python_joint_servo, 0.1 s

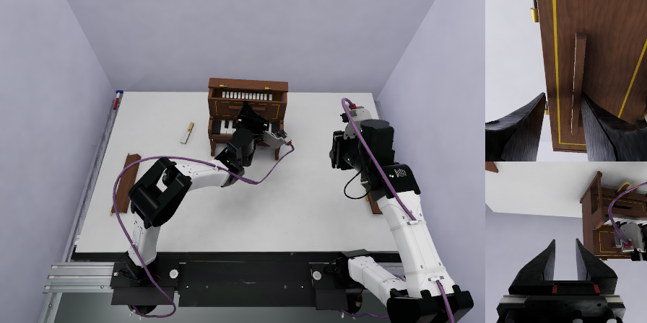R joints 9 58 65 -43 -2 0, 289 -252 276, 80 15 -58, -18 98 1, 27. L joints -46 116 70 48 -29 92, 473 -2 245, 96 -27 5, 5 -1 -100, 35. Camera -159 19 971, 51 -1 -86, 1 -100 1
right.servo_j([0.161, 1.016, 1.140, -0.746, -0.030, 0.006])
right.gripper.move(0.027)
left.servo_j([-0.797, 2.019, 1.228, 0.843, -0.509, 1.610])
left.gripper.move(0.035)

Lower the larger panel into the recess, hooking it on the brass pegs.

right.gripper.move(0.028)
left.servo_j([-0.813, 2.020, 1.196, 0.874, -0.514, 1.603])
left.gripper.move(0.036)
